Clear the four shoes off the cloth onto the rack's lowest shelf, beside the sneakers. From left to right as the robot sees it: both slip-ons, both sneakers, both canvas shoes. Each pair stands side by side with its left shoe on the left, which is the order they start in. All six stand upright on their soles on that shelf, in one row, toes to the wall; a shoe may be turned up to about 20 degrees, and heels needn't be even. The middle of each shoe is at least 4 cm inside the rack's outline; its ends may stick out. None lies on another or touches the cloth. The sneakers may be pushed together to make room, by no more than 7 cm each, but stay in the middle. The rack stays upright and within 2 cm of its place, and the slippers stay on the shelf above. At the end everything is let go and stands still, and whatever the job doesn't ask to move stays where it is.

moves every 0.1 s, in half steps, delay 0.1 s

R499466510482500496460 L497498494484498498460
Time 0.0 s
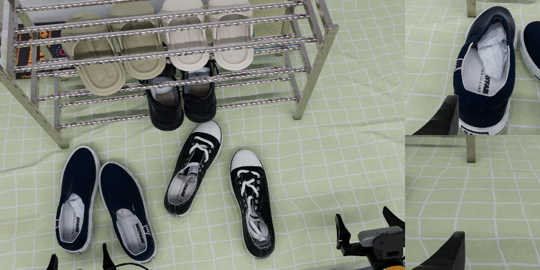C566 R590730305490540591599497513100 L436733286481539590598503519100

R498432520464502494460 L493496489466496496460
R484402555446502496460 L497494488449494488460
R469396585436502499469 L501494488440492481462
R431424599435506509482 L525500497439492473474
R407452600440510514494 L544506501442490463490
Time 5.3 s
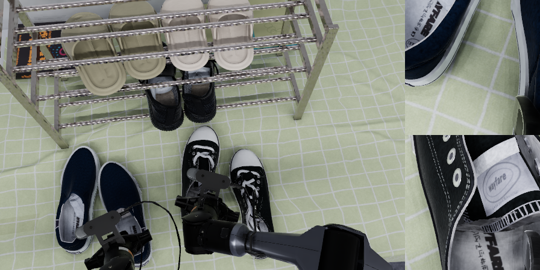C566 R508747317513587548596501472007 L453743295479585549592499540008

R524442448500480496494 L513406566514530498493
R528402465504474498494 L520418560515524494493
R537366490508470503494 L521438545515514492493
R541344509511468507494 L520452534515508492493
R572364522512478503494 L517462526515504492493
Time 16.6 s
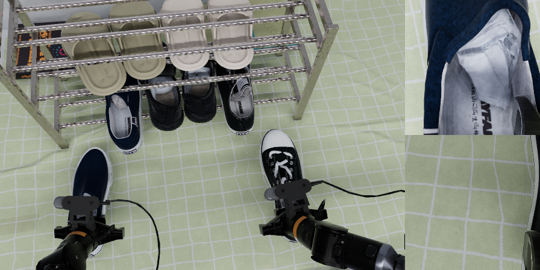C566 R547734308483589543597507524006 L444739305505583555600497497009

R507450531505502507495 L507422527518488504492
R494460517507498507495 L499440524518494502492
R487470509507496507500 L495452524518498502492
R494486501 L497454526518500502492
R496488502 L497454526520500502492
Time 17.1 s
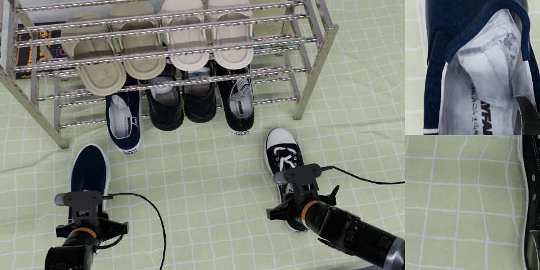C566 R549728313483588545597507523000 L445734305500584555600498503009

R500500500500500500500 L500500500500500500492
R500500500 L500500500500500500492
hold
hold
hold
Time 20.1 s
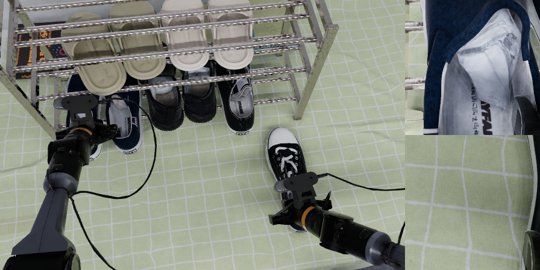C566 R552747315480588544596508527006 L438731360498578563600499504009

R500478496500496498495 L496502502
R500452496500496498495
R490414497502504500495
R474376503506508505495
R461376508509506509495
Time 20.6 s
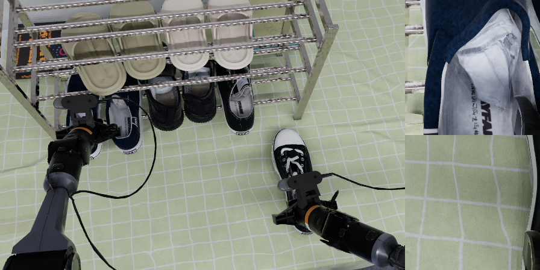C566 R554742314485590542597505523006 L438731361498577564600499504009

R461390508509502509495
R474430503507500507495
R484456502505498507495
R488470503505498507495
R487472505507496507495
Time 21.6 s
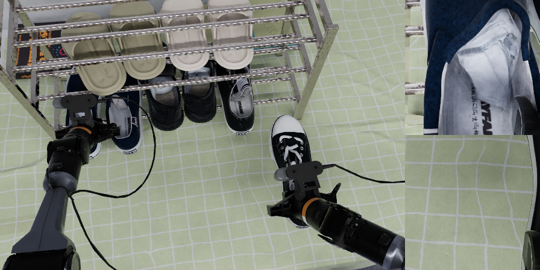C566 R549727314483588545598508520006 L437731361498577564600499504009

R496496502
R496498502
R496498502
R498498502
hold
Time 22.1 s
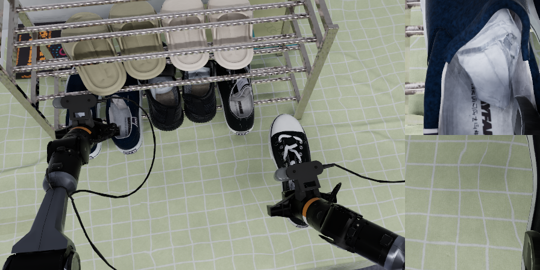C566 R549727314482587545597509521006 L437731361498577564600499504009

hold
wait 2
R497500526 L500500498500500500514
R492498553 L498500498500500500514
R486496591 L500482482500500500511
R481498615 L506466464
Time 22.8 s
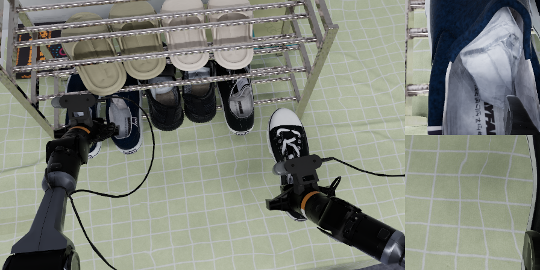C566 R548726318482587547597509522006 L437731362498576564600500504021

R482502627 L508446445
R482504629496500500495 L507436432
R486506625 L513434417496500498540
R489506620498500500495 L520436406496498498540
R492506612 L522452392496498498540
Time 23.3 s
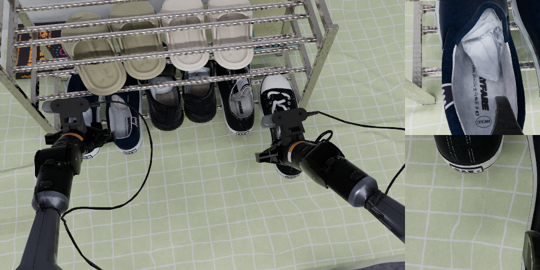C566 R545726345483587546597507523006 L437718351498575566600500503046

R493504606 L523468384496498498540
R491504598 L521486400494500497532
R490502591498502502495 L519496420494500497516
R487502583 L513502453
R487502579 L511506475
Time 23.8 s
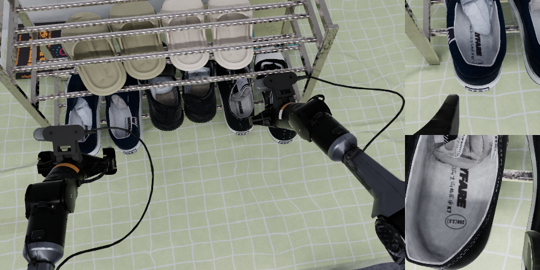C566 R543728367484588545597505523006 L440710333497575566600500504099

R492512553 L509508487
R495522530 L509508489
R499518508 L509508489
R498506504499502506495 L507508491
R498506502 L507506493
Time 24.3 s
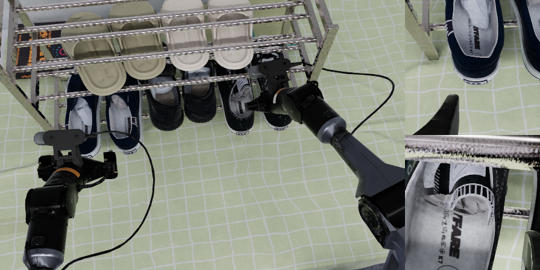C566 R541730375485588545597505523006 L440710331497576565600500504099

R498506502 L504504496
R498506502499504506495
R498506502500504504495
R500506500
R500506500
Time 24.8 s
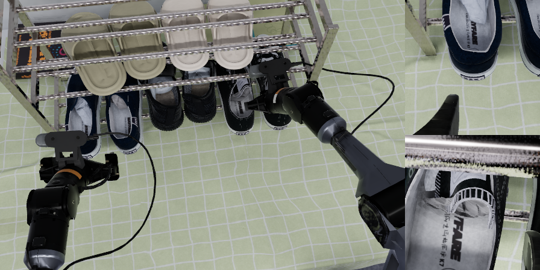C566 R541730376484587546597506523006 L441711331498577564600499504099

R500506498
R500506498
R500506498
R500504498
R500504498
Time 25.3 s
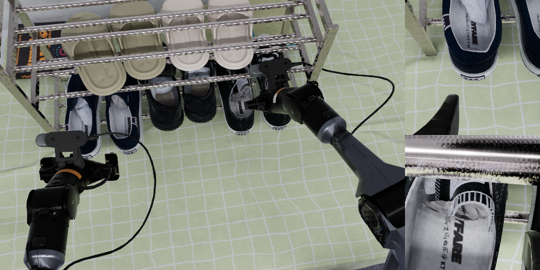C566 R541730376483587546597507522006 L441711331498577564600499504099

R502504498498500500514
R502504498498500500514
R504482484498500500511
R506464466
R508440449
R507430436494500497500
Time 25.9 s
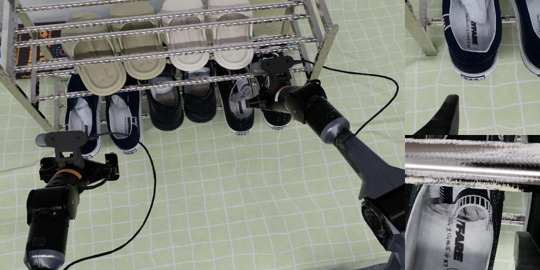C566 R541725376483586548597507522019 L441711331498577564600499504099

R502438412492500497540
R496448391492500497540
R501466375492500495540
R510478372492500495540
R518490393493502493535
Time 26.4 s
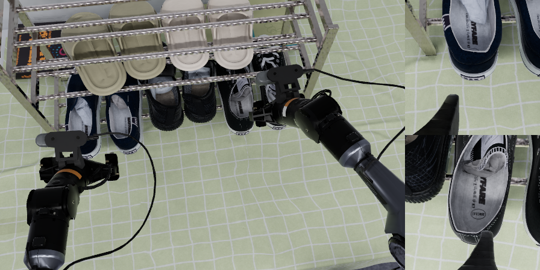C566 R541711358481586548597509523073 L441711331498577564600499504099

R517496417495502493518
R516504449495502493505
R511510471494502495500
R510512485494500495500
R509512489495500493500
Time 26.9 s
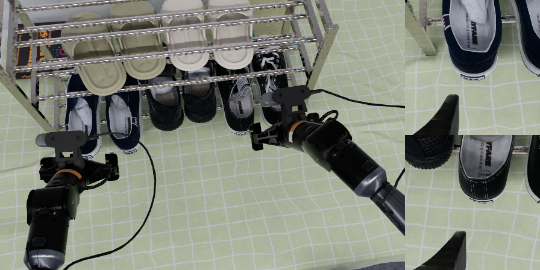C566 R542708346481586548597509522099 L441711331498577564600499504099

R507510489494500495500
R507510489494500495500
R507510491496500496500
R505506492
R502502496
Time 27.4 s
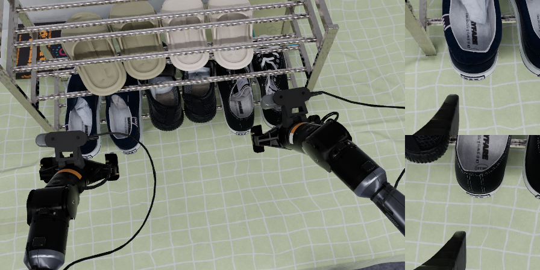C566 R543709345483587546597508522099 L441711331498577564600499504099

hold
hold
hold
hold
hold
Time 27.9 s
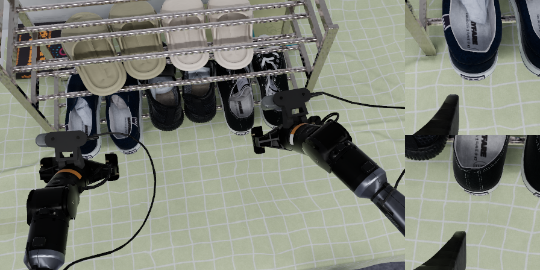C566 R543710345483587546597507522099 L441711331498577564600499504099

hold
hold
hold
hold
hold
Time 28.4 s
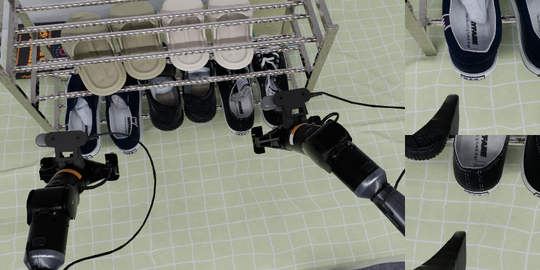C566 R543710345483587546597507522099 L441711331498577564600499504099

hold
hold
hold
hold
hold
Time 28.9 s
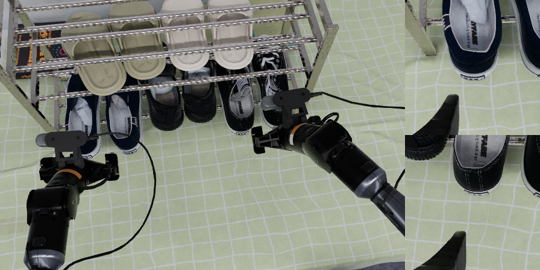C566 R543710345483587546597507522099 L441711331498577564600499504099

done
